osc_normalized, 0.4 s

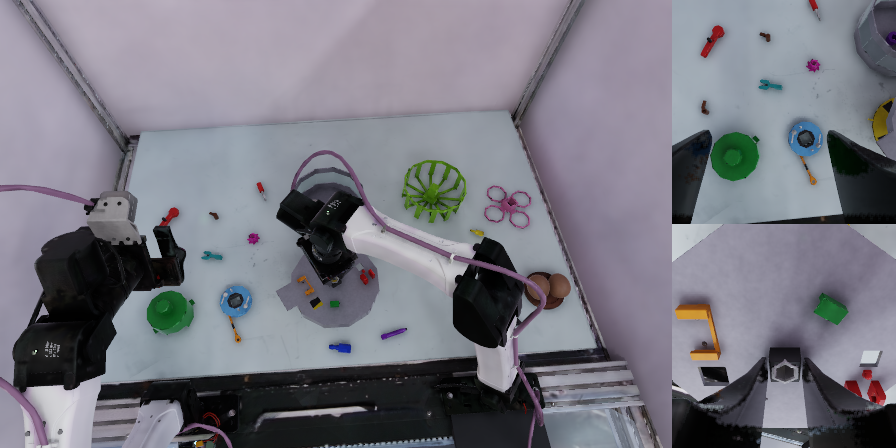R 238 0 123, 17 10 -98, 48 -88 0, 22. L 230 300 299, 86 -6 -51, -7 -100 0, 84. Camera -91 5 923, 49 -2 -87, -7 -100 -1

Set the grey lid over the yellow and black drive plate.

[0.001, 0.003, -0.059, 0.003, 0.003, 0.002, 0.79, 0.000, 0.000, 0.000, 0.000, 0.000, 0.000, -1.00]
